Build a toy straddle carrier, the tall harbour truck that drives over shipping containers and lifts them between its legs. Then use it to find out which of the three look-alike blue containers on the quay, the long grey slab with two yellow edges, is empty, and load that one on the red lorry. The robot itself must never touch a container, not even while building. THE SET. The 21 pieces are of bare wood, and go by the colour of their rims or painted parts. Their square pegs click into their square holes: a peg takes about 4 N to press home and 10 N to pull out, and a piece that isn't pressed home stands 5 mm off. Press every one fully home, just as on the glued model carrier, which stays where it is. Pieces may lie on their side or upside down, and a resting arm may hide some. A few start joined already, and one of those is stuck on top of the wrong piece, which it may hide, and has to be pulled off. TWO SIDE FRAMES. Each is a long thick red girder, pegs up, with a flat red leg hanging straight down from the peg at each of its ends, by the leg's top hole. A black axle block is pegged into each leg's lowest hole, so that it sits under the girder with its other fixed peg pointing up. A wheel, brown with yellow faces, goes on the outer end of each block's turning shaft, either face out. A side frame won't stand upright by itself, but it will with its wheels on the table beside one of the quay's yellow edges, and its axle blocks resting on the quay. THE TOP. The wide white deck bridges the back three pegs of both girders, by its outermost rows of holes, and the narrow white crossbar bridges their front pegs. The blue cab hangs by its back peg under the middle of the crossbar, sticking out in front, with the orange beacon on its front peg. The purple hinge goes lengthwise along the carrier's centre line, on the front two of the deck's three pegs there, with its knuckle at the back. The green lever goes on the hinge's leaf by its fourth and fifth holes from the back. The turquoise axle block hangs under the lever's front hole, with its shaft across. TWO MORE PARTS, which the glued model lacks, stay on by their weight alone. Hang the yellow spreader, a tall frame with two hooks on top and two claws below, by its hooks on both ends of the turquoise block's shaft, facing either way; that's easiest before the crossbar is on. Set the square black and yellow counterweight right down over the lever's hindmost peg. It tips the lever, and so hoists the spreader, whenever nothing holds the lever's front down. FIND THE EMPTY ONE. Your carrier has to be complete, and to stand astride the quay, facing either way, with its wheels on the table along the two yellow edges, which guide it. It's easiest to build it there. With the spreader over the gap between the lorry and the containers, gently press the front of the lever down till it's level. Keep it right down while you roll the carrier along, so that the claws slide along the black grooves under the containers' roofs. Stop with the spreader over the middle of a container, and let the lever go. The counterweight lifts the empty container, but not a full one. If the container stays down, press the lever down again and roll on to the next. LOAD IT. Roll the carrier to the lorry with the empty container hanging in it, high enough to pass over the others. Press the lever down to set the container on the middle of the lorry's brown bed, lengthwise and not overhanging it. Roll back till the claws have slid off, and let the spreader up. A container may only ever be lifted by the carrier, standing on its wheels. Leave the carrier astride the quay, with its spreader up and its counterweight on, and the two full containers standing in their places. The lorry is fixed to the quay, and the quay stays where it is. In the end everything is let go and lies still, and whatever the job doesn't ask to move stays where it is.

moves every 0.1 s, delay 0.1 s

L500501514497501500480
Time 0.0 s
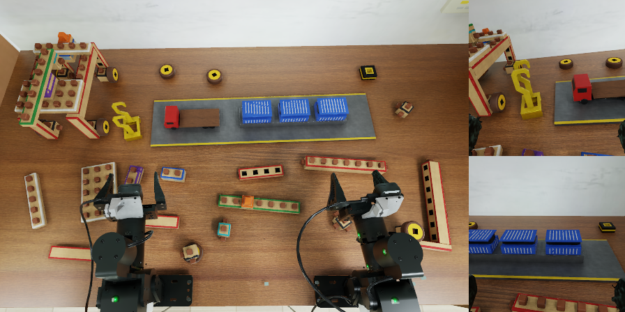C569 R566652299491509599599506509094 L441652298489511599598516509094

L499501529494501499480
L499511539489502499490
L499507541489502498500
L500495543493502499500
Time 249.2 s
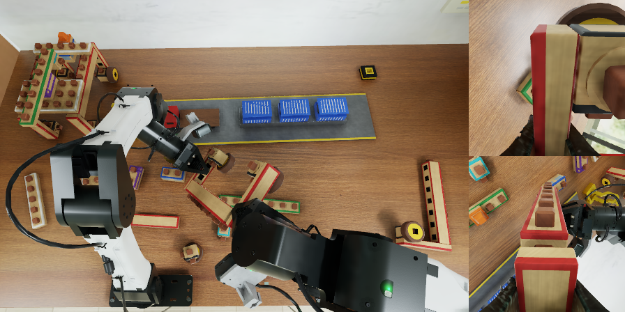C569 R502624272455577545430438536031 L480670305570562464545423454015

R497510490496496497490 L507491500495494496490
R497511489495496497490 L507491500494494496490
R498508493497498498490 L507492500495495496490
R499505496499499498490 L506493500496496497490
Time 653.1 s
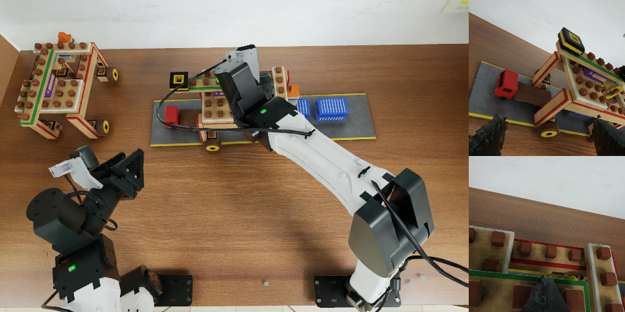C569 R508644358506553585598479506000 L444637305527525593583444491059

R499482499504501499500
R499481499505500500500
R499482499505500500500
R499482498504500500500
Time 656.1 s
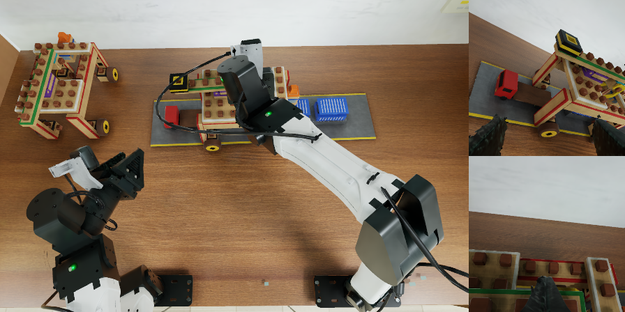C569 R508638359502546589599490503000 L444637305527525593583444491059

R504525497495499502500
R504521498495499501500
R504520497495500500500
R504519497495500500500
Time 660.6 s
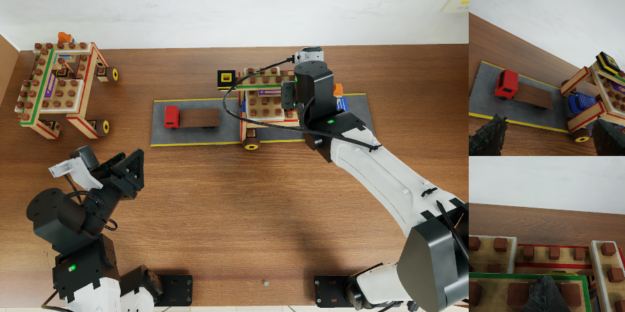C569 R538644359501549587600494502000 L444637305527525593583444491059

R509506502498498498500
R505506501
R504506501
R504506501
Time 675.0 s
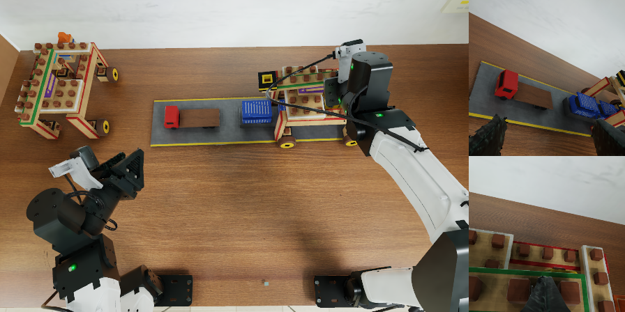C569 R563641359508551586597477504000 L444637305527525593583444491059

R501498501
hold
hold
hold
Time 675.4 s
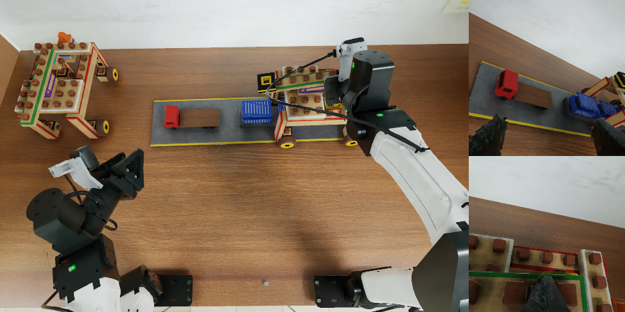C569 R562639360508549587597477504000 L444637305527525593583444491059

hold
R500500501500500501500
R500499501500500503500
R497497501500500500500
R496496500500500498500
R495495500500501495500
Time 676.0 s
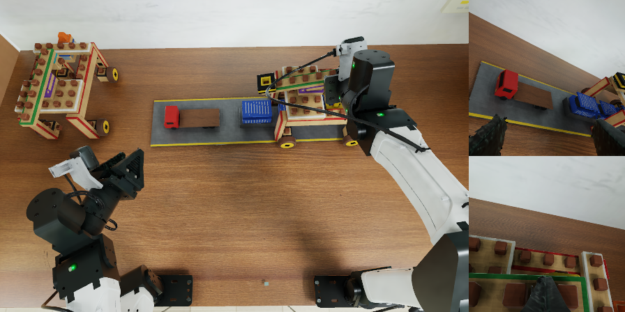C569 R562639360507549587597478505000 L444637305527525593583444491059

R495494499500501493500
R495493499500502490500
R495494498499502489500
R495495498498502488500
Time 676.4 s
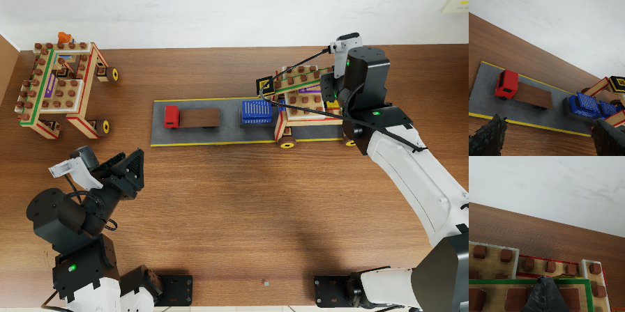C569 R559636360509546588596473505000 L444637305527525593583444491059

R495496498498502487500
R496498498498503487500
R498500498498503487500
R500502499498504488500
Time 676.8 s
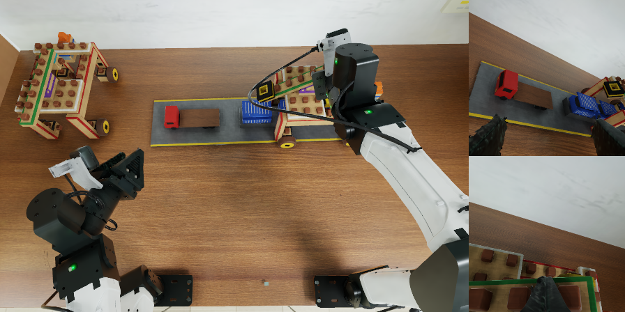C569 R555632360512544589593463506000 L444637305527525593583444491059

R502504500498504489500
R502505500498503491500
R502507501497503493500
R502508501497502495500
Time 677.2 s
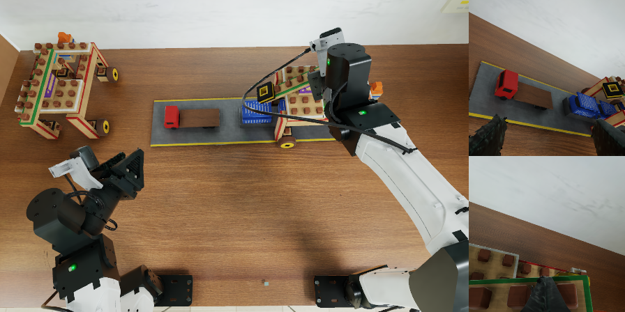C569 R554630359517543589590456504000 L444637305527525593583444491059

R502508502497502496500
R502509502497502497500
R502509502497502497500
R502509502498502497500
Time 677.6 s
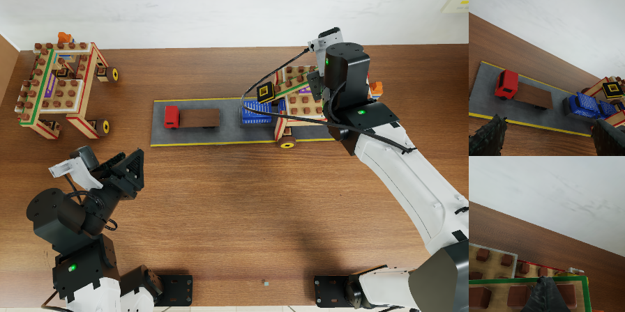C569 R554630359518543589589455504000 L444637305527525593583444491059

R502508501498501498500
R501505500
R500503500
R500503500
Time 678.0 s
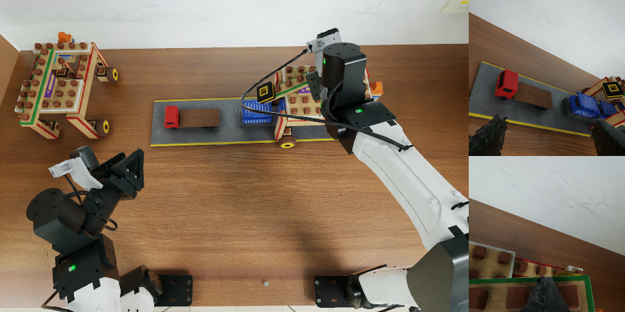C569 R555632360520543588588454503000 L444637305527525593583444491059

R500503500
R500503500
R500503500
R500503500
R500503500
R500503500
R500502500
R500503499
R500503499
R501504499
R500504499499501500500
R499505499
R499504499
R497503499
R494503499
R492502499
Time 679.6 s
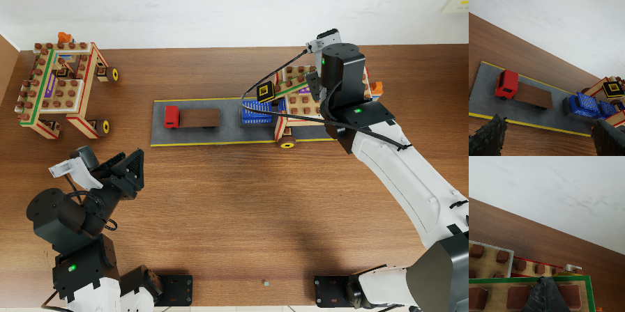C569 R555632360521544587588453502000 L444637305527525593583444491059

R489501499
R487499499
R482499499
R478500498500499503500
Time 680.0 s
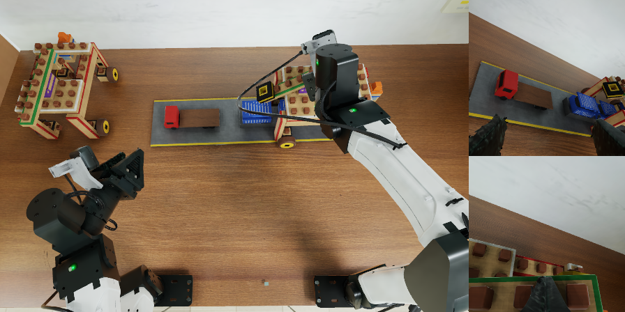C569 R553632360524544587587450501000 L444637305527525593583444491059

R475501498500498504500
R471500498500497504500
R469500499500498504500
R469500499500498504500
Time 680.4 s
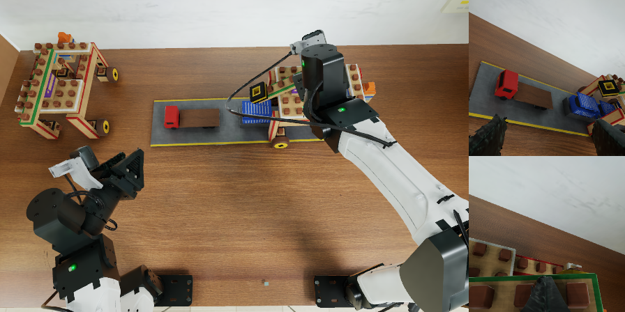C569 R548632359523544587587450502000 L444637305527525593583444491060

R468500499501499504500
R469500498501499504500
R467500498501499504500
R466500498501499505500
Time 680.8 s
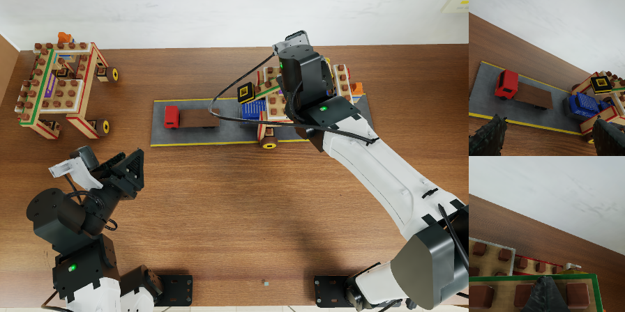C569 R540632359523544587586450502000 L444637305527525593583444491060

R466500498501499505500
R466500498501499505500
R466500498500499504500
R466500498500499504500
